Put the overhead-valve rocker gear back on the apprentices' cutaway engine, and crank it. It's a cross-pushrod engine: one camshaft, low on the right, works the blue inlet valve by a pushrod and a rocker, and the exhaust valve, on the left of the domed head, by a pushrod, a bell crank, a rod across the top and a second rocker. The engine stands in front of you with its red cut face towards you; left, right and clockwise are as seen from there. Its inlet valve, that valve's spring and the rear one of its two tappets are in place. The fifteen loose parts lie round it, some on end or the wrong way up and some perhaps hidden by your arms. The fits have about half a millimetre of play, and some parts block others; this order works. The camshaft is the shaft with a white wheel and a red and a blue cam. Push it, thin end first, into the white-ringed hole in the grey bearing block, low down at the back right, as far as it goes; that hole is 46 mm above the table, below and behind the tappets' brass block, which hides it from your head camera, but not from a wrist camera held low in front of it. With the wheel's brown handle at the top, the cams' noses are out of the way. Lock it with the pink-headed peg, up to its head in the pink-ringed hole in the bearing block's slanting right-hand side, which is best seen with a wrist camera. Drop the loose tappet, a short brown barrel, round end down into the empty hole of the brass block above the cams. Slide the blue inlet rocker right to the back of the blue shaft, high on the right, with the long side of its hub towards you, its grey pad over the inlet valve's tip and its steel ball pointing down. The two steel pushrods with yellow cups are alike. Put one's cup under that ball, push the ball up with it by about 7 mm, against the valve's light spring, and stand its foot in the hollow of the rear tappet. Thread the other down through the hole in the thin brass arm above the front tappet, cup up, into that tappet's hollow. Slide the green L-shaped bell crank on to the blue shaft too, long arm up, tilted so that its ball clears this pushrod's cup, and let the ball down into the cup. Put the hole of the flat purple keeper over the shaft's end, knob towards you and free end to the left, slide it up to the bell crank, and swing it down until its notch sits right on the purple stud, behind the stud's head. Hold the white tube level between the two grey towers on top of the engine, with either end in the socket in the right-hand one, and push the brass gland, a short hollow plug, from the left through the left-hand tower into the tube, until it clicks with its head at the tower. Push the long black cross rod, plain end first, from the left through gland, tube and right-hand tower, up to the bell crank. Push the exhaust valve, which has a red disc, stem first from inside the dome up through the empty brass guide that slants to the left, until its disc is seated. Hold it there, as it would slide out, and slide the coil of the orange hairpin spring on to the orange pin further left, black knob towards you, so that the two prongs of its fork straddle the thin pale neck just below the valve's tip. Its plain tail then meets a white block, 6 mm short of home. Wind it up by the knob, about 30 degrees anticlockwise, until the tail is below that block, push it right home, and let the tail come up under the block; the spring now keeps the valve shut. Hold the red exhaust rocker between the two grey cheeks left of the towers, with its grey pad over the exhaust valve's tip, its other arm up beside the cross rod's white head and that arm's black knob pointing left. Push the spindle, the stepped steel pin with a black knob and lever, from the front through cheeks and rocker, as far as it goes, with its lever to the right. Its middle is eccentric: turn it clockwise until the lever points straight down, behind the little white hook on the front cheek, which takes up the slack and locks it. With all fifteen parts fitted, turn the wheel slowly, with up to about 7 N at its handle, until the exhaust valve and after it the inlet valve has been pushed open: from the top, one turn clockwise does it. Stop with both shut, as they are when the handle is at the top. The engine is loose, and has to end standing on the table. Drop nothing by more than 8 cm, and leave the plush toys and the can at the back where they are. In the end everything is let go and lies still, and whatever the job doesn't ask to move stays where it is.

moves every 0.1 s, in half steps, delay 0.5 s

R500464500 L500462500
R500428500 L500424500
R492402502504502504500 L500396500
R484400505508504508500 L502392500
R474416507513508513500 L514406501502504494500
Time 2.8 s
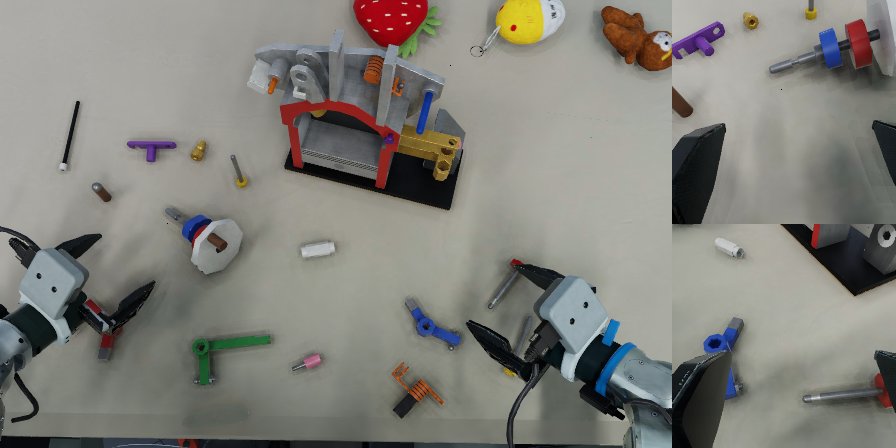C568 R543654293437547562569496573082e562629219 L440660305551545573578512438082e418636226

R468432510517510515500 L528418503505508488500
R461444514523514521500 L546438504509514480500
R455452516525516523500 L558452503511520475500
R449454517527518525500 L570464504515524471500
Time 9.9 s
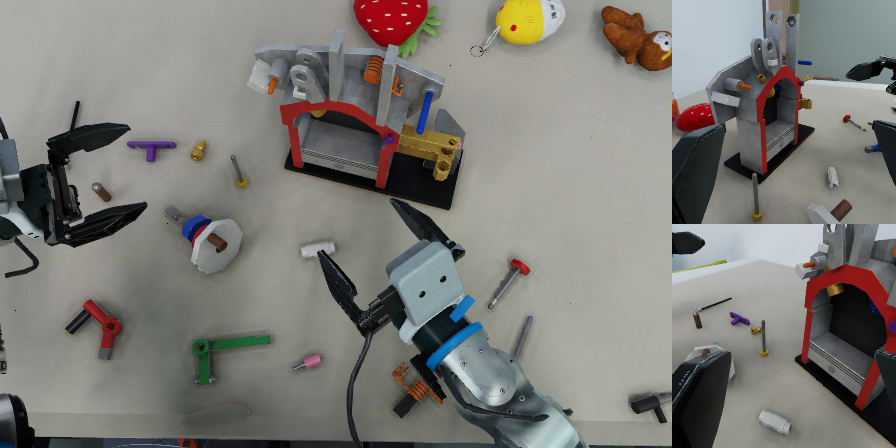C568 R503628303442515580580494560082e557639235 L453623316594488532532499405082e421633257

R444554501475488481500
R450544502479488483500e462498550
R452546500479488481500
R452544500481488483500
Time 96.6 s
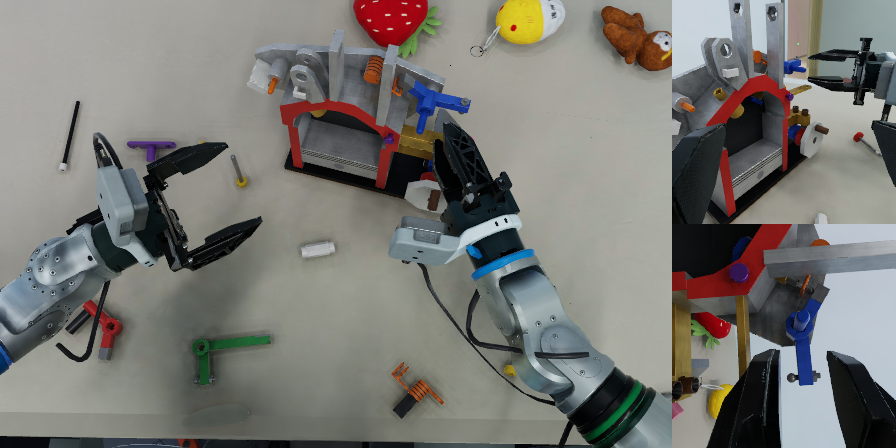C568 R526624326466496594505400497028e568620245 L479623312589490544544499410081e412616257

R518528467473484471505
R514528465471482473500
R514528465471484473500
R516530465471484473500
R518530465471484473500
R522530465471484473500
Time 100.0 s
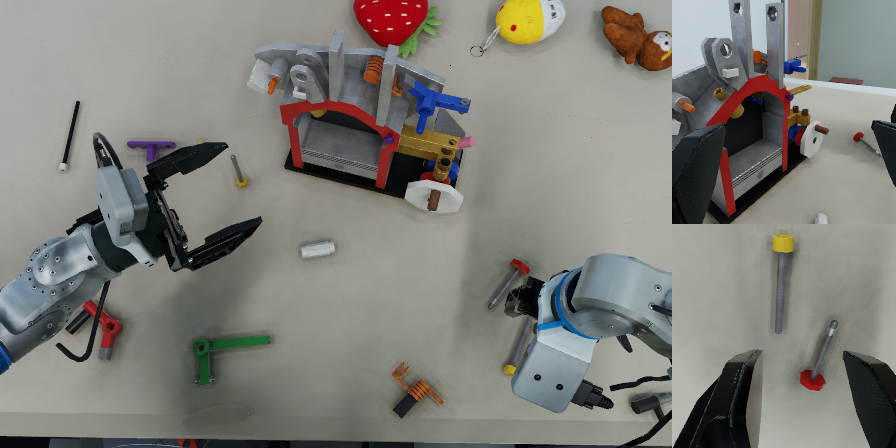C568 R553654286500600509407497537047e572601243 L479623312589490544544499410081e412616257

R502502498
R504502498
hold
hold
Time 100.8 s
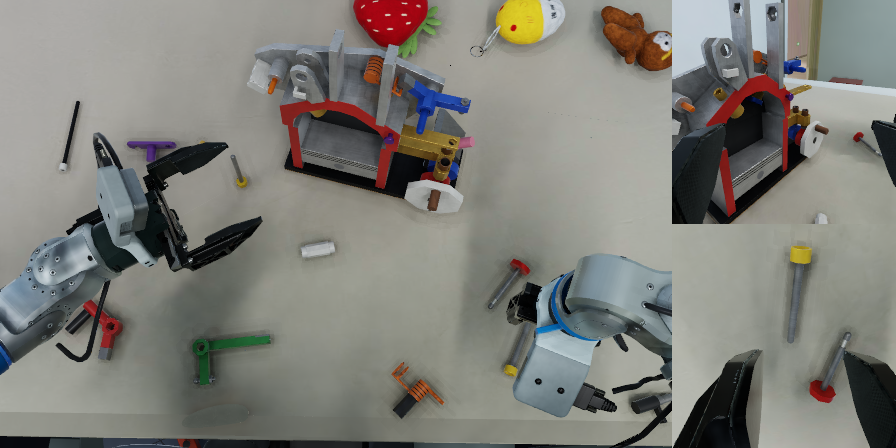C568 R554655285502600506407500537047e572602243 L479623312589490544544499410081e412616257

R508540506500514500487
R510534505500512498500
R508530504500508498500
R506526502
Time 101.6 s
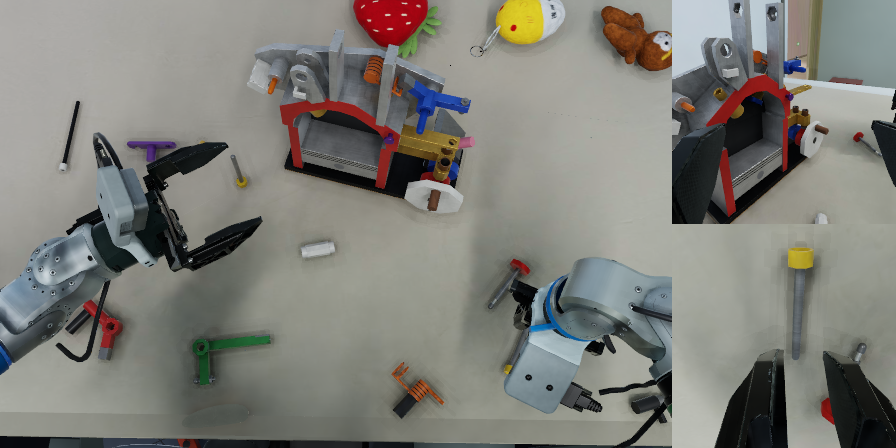C568 R554662285502600504410500543024e572605244 L479623312589490544544499410081e412616257

R502518500
R502512500500500500476
R504506500500500498476
R502504500500500498489
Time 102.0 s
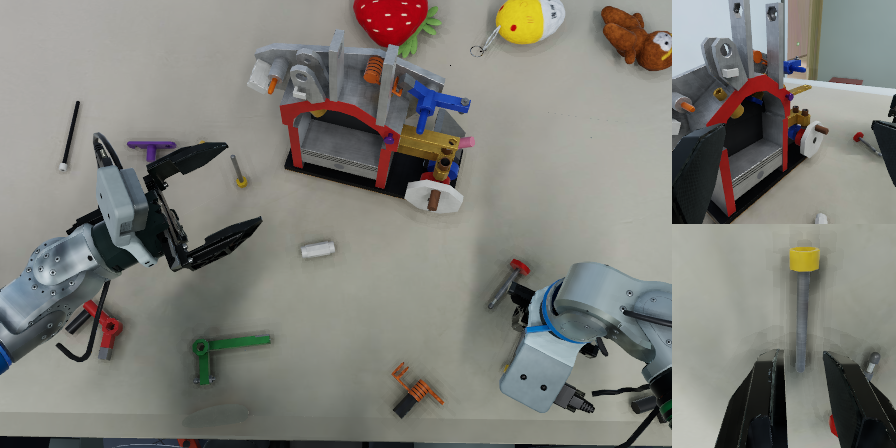C568 R555666285502600505411499546024e571607244 L479623312589490544544499410081e412616257

R502504498500500498495
R502504498500500498495
R502504498500500498495
R504504498
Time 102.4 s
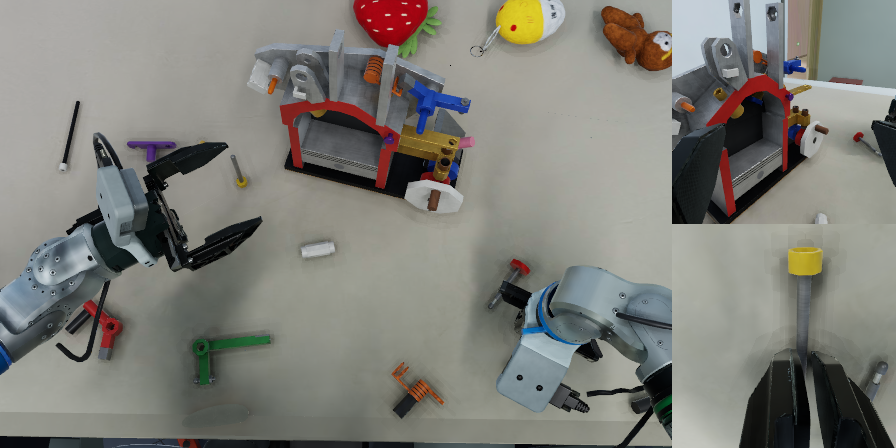C568 R555668286501600505411499546005e571608245 L479623312589490544544499410081e412616257

R504504498
R504504498
R504504498
R504504498
R504504498
R504504498
R504504498
R504504498
R504504498
R504504498
R504504498
R504504498
R500476500500500500496
R498450502500502504496
R493444510499510512495
R487454519497516520495
R485470527495524526495
R486478531496528530495
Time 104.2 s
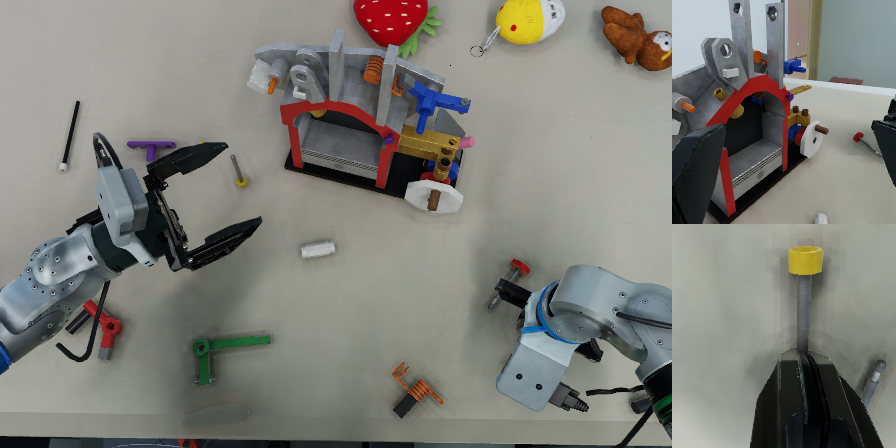C568 R555667286502600505411500546005e571607245 L479623312589490544544499410081e412616257

R486482533494532532495
R488482533494532534495
R488482535494534534495
R488482537494534534495e493498524
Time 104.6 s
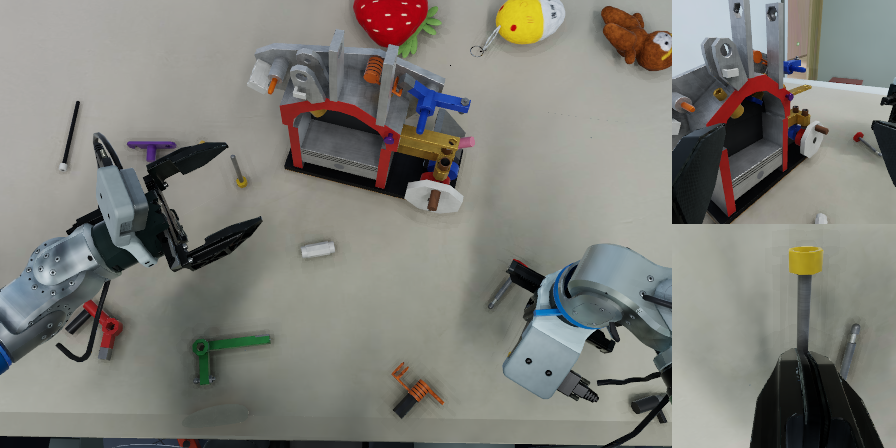C568 R554659289494600504416493554005e571606246 L479623312589490544544499410081e412616257

R486482539494534534495e491496524
R488484537494534534495
R488486533492534534495
R488482537494534534495
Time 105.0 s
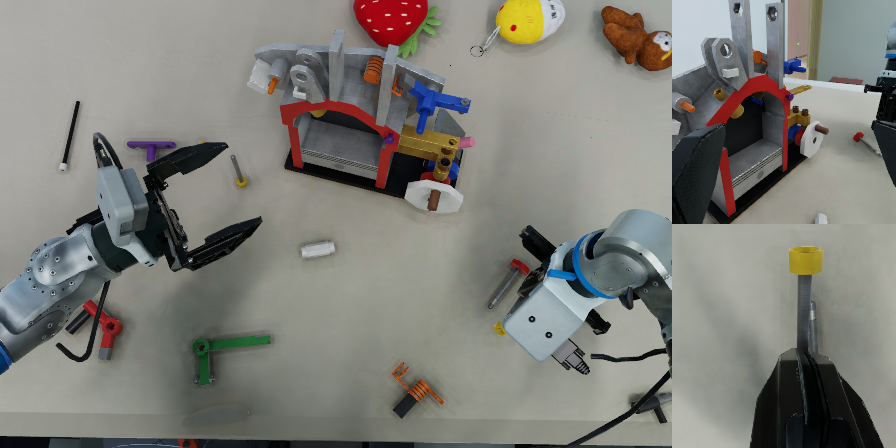C568 R551657295475597503431480569005e570608250 L479623312589490544544499410081e412616257

R488478541496534534495
R488478541496534534495
R488474543496534534495
R488474543496534534495
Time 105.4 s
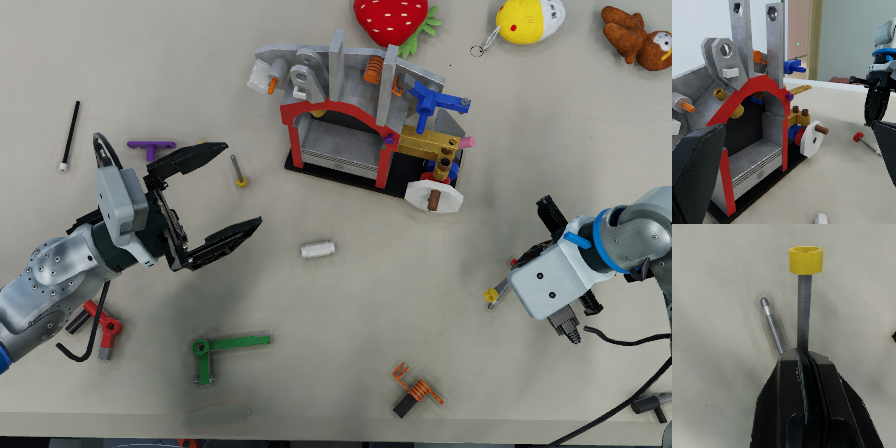C568 R550655300460591505448473581005e569609254 L479623312589490544544499410081e412616257

R488474543498534534495
R488474543498534534495e493498512
R488474545498534536495e495498512
R488476543496534534495
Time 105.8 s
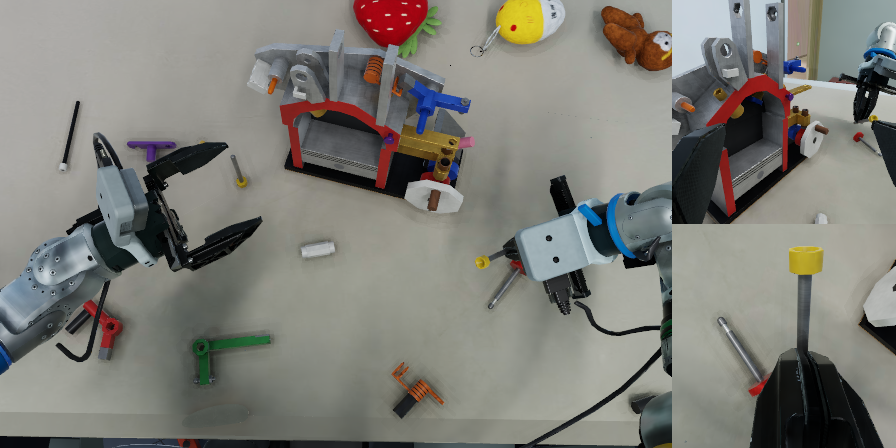C568 R547653306444582510471469591005e567611257 L479623312589490544544499410081e412616257

R490480541494536534495
R488478543496534534495
R486478543496534536495
R488474545498534534495
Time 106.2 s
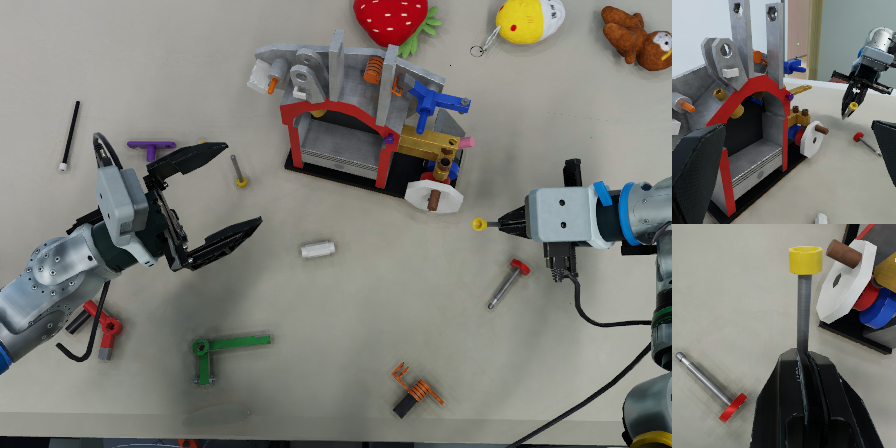C568 R545650313432570521497469595005e565613259 L479623312589490544544499410081e412616257

R490474541496534532495
R488474539498530532495
R482476537498526530495
R482478535499522524495
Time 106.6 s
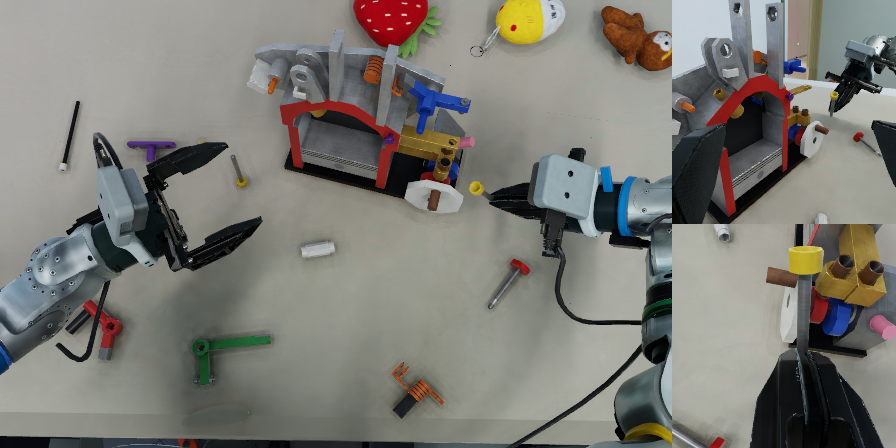C568 R543647320425557533522475594005e564614261 L479623312589490544544499410081e412616257

R483480527499516518495
R483484519501510512495
R483486515502504506495
R481488513
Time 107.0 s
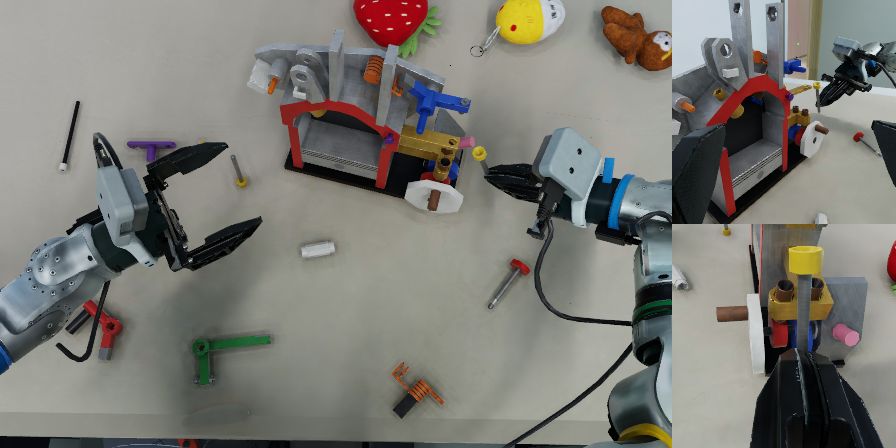C568 R542645327424543548547486587005e564616261 L479623312589490544544499410081e412616257

R481488513504500504495
R481488513
R481488511502502502495
R486486509
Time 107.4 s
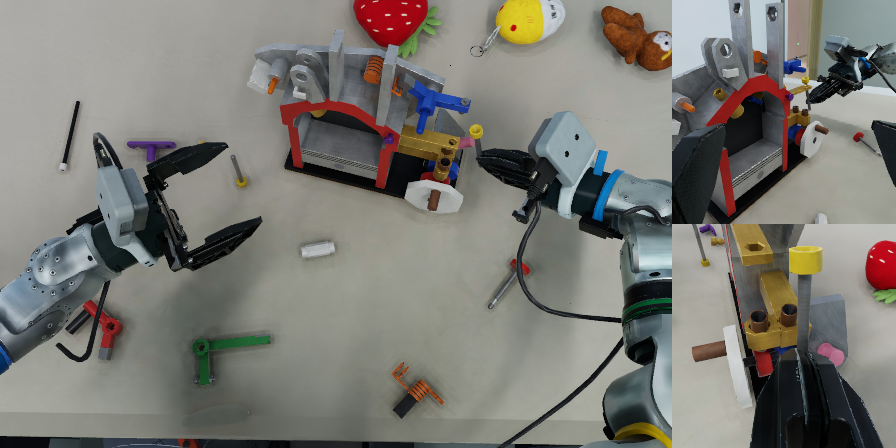C568 R539644330425539553554491583005e563616261 L479623312589490544544499410081e412616257

R490486504
R500488504
R500486504
R500486504
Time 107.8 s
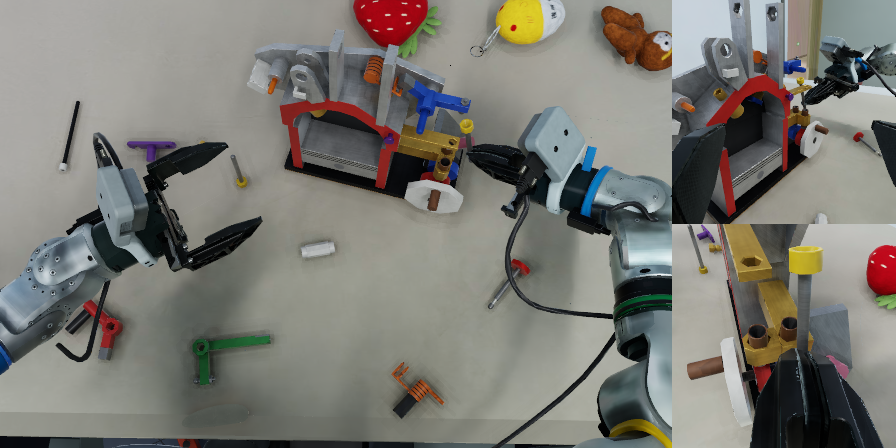C568 R537643332425538554555492583005e563617262 L479623312589490544544499410081e412616257

R500486504
R498490504
R498494502
R500496502
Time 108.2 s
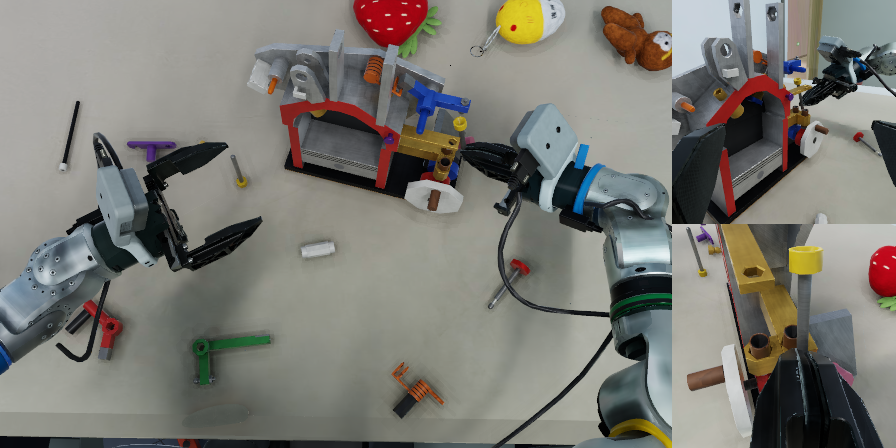C568 R536643332425538554555492583005e563617262 L479623312589490544544499410081e412616257

hold
hold
hold
hold
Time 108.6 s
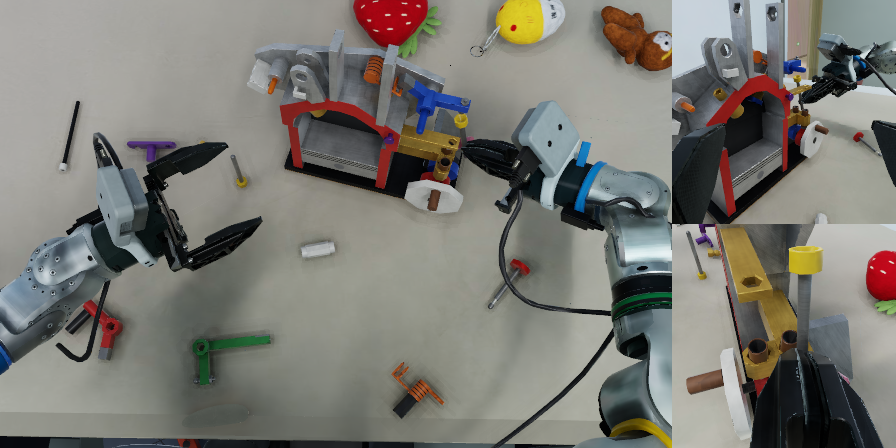C568 R536642332425537554556492583005e563616262 L479623312589490544544499410081e412616257

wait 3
R498494500
R496488500
R492482500500500506495
R492482500500500510495
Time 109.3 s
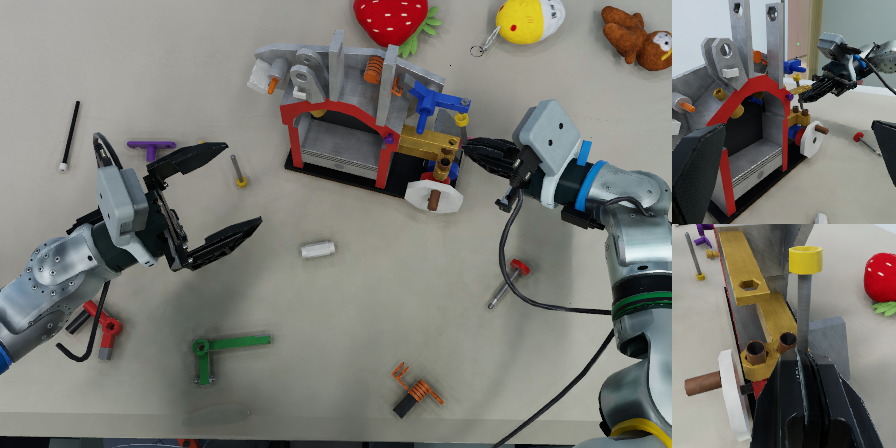C568 R536642333425537555556491583005e563616262 L479623312589490544544499410081e412616257

R492482500503500516495
R492484500505500520495
R490488502507500524495
R490492502509500524495
R490494504509502526495
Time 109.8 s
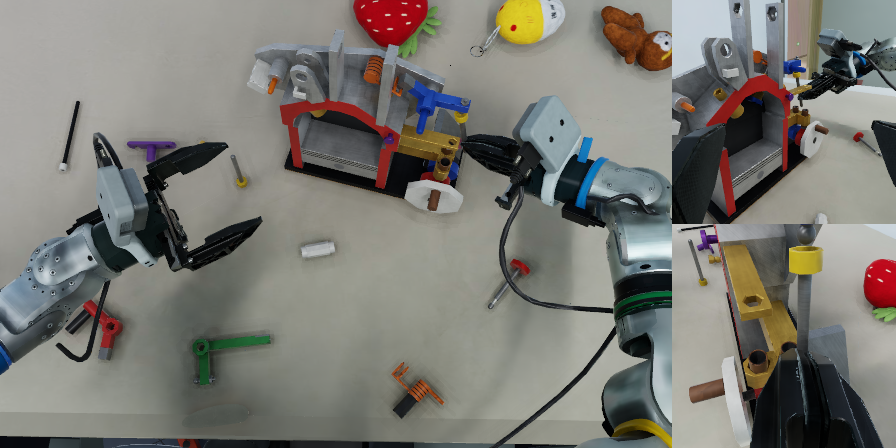C568 R535640333424536555556491583005e563616262 L479623312589490544544499410081e412616257

R490496504509500526495
R492500502507500520495
R496504502505500514495
R496508500502500506495
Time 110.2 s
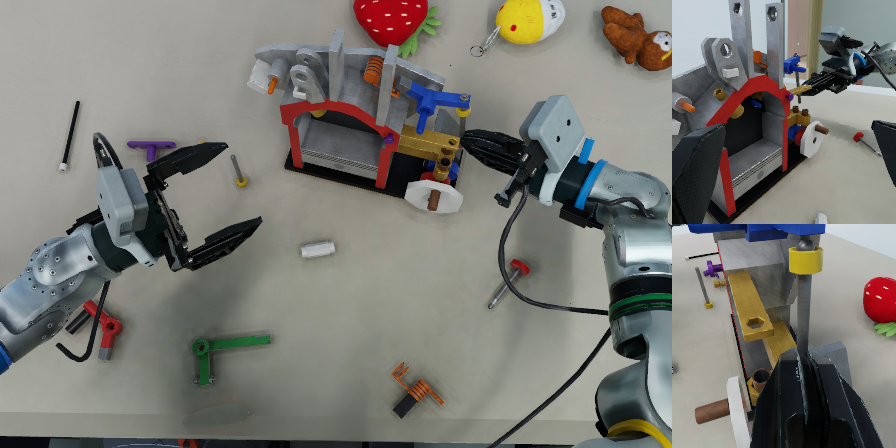C568 R534638333421524556557496582005e562618262 L479623312589490544544499410081e412616257

R498514500
R498512498
R500510498
R498508498
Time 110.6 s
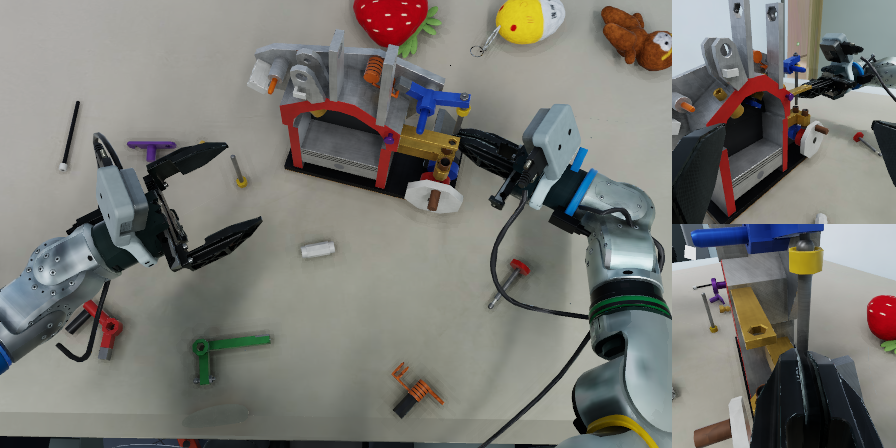C568 R532638334419512557557499582005e560621263 L479623312589490544544499410081e412616257

R498506498
R498506498
R498506498
R498506498
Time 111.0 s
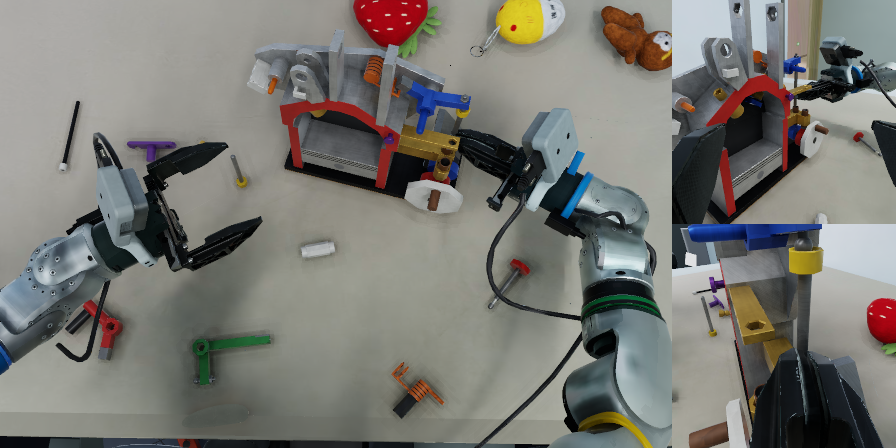C568 R532638334419510557557500582005e558623264 L479623312589490544544499410081e412616257

R498506498
R498504498
hold
hold
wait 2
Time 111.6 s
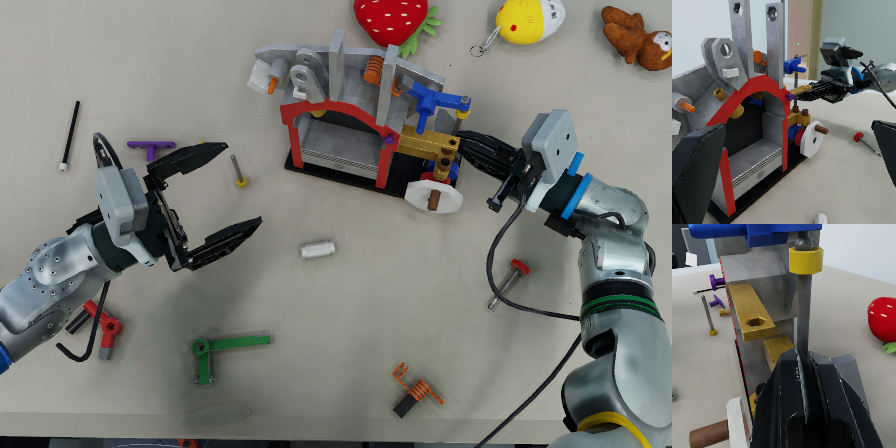C568 R532639334418510557557500582005e558623264 L479623312589490544544499410081e412616257

R502500500500500498514
R502500500500500498508
R500500500500500498505
hold
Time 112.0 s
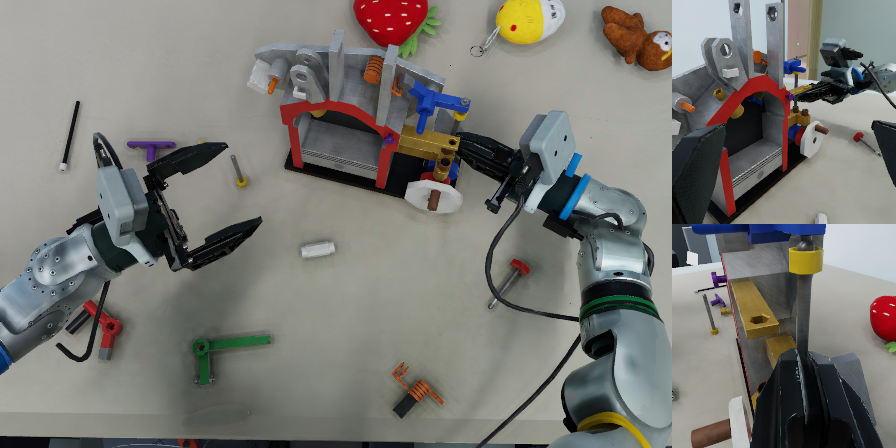C568 R531639334418510557557500582005e558623264 L479623312589490544544499410081e412616257

hold
hold
R512498493
R519498487
R519496485
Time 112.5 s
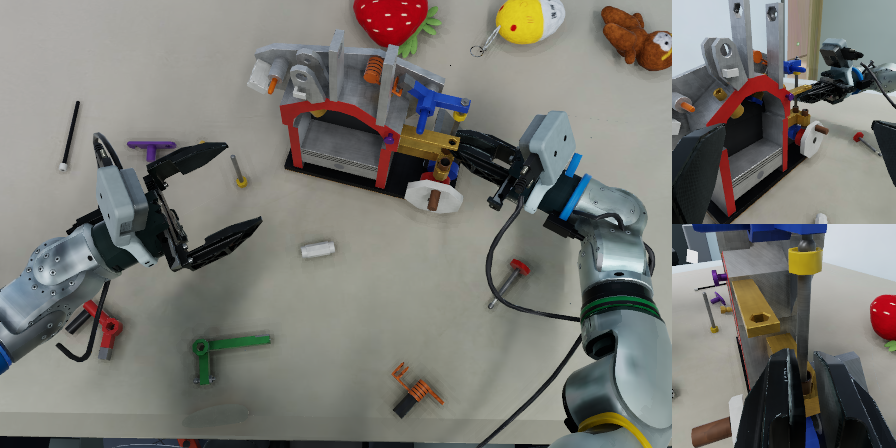C568 R531639333418511556557500582013e559623263 L479623312589490544544499410081e412616257

R510494492
R510492494
R512494491
R515496489
